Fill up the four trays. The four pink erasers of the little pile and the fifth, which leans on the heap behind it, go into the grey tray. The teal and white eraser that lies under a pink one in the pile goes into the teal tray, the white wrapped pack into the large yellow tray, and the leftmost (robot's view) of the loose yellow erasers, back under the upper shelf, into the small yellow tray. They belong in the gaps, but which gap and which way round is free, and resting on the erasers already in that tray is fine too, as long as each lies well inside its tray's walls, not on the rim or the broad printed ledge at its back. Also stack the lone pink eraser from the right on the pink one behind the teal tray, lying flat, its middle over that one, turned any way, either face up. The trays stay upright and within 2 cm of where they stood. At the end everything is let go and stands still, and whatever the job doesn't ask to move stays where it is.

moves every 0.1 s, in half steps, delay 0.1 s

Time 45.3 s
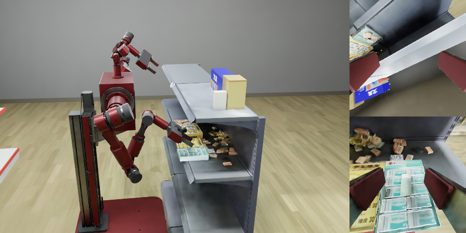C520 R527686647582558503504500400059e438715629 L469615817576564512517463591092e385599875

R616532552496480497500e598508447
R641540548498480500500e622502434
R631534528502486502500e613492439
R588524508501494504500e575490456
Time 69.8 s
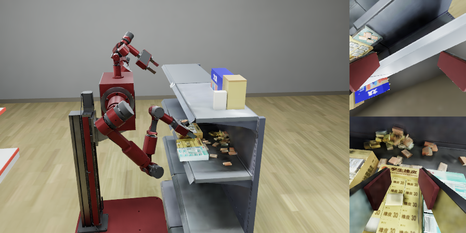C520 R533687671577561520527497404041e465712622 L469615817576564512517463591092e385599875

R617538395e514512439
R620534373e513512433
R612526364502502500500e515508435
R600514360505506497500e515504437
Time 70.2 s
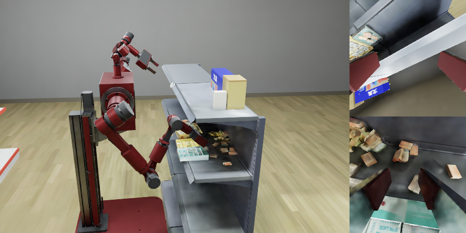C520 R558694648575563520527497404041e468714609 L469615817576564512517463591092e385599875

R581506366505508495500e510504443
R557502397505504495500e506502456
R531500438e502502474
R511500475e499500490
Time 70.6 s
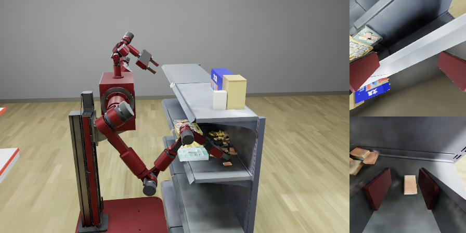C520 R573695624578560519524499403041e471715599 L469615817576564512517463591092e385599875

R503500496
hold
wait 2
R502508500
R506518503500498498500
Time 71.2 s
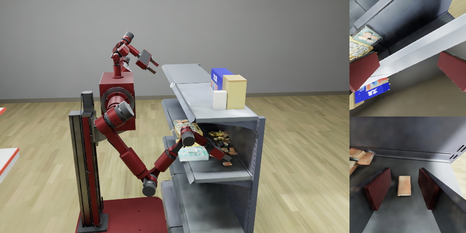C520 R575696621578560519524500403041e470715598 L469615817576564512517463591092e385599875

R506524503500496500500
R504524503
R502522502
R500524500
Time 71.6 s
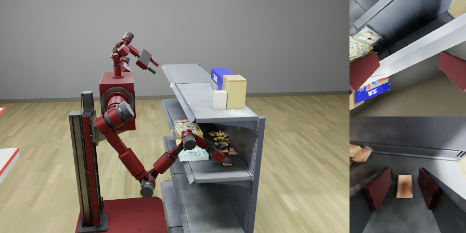C520 R576700622578559520525500403041e468716597 L469615817576564512517463591092e385599875

R500518500
R500514500
R500508500500498500474
R498502500500498500474
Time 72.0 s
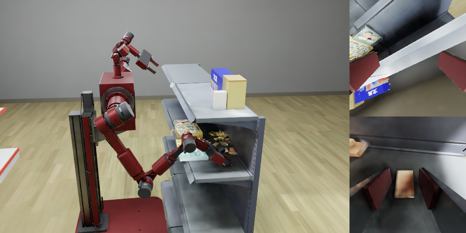C520 R576704622578559521526500403033e465717596 L469615817576564512517463591092e385599875

R500500500500500500490
R500500500500500500490
R500500500500500500490
R500484500
R500468500
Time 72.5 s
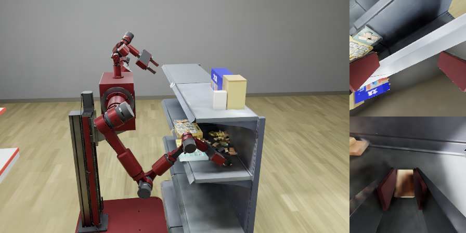C520 R576704622577560521526500404025e466717596 L469615817576564512517463591092e385599875

R500452500
R500440500
R502464500
R502492500
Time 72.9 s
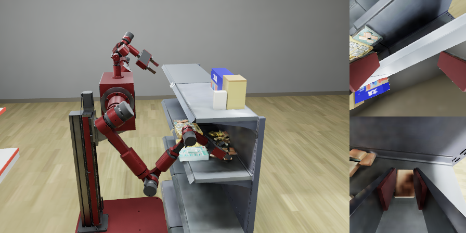C520 R575695622577560521526500404025e472714597 L469615817576564512517463591092e385599875

hold
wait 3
R488502531e494502515
R460502599e482504546
R436496645e477502567
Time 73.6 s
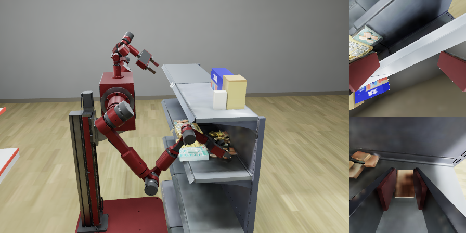C520 R574694628578559520526500403025e472714600 L469615817576564512517463591092e385599875

R444490615e482498556
R475492551e492498525
R497498510
hold
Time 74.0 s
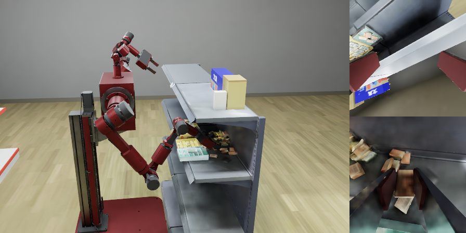C520 R565693647577560521527500404025e469714609 L469615817576564512517463591092e385599875

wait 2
R494510499
R488518498
R484524496
R484524496
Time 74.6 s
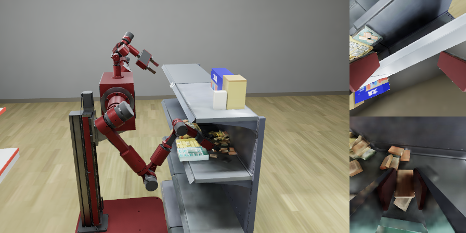C520 R564695646577560521526500403025e467715608 L469615817576564512517463591092e385599875

R484522498
R484522496
R488518496
R494514499
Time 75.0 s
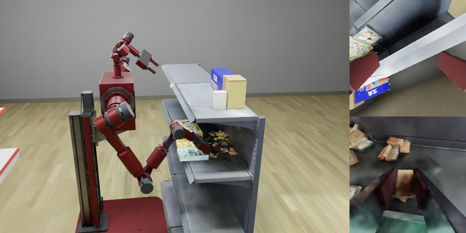C520 R560700645578560521526500403025e461718605 L469615817576564512517463591092e385599875

R498508500500502500514
R498502500500502500512
hold
hold
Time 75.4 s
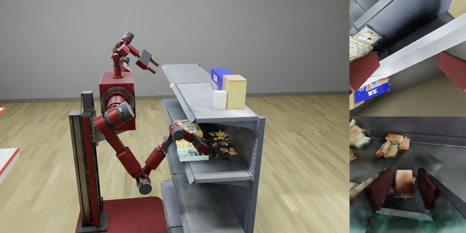C520 R560701645578560520525500403037e459718605 L469615817576564512517463591092e385599875

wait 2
R500484500
R500468500
R486452496
R473444492
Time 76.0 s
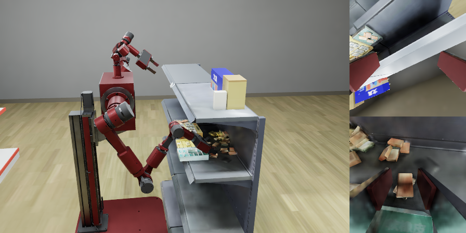C520 R559697645578560520525500403037e462717607 L469615817576564512517463591092e385599875

R469440494
R469442494
R482468496
R496492499
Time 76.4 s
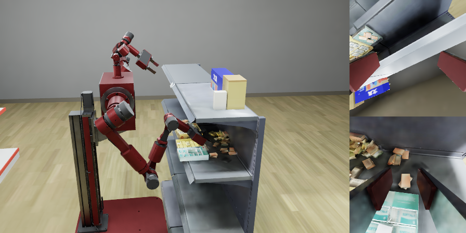C520 R553686644578560520525500403037e468714611 L469615817576564512517463591092e385599875

hold
hold
hold
hold
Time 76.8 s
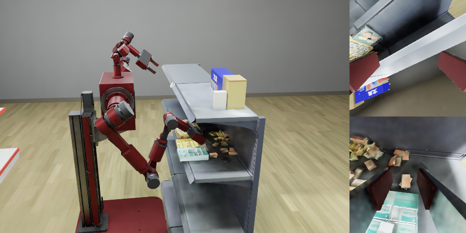C520 R552685644578559520525500403037e469713612 L469615817576564512517463591092e385599875

hold
hold
hold
hold
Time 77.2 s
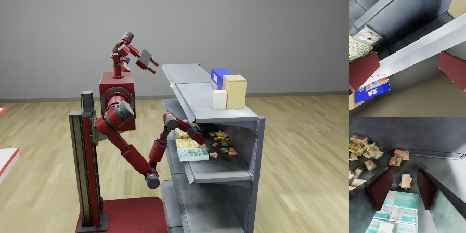C520 R552685644578559520525500403037e469713612 L469615817576564512517463591092e385599875

hold
hold
hold
hold
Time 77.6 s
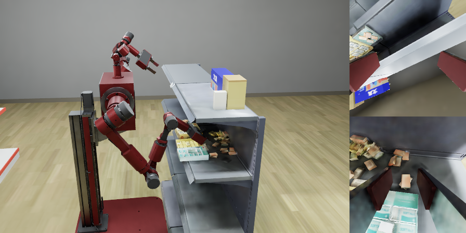C520 R552685644578559520525500403037e469713612 L469615817576564512517463591092e385599875

done
